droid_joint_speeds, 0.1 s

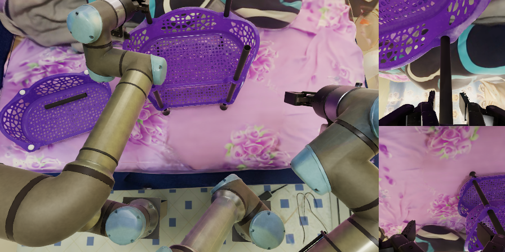R joints 44 -127 110 -96 -70 -40, 373 -294 457, 50 -2 -87, 3 100 -1, 88. L joints 78 -81 99 -166 -94 3, 728 200 428, 81 -22 -54, 26 97 0, 38. Camera 121 1 1034, 27 3 -96, 2 -100 -3

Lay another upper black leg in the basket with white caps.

[0.00, 0.00, 0.00, 0.00, 0.00, 0.00, 0.00, -0.01, 0.14, -0.09, -0.06, 0.01, 0.00, 0.57]
